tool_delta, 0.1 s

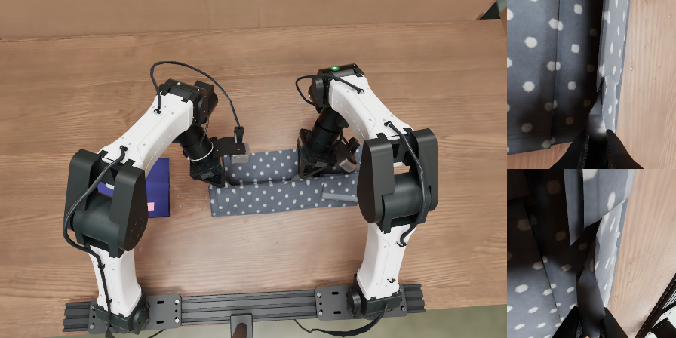R 120 756 230, -29 83 -48, 8 -48 -87, 12. L -76 754 209, 35 84 -42, 12 -49 -86, 12. Camera 828, 0 95 30, 100 0 0

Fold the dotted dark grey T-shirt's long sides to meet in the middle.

R503496498499499499488 L502496501499503502488
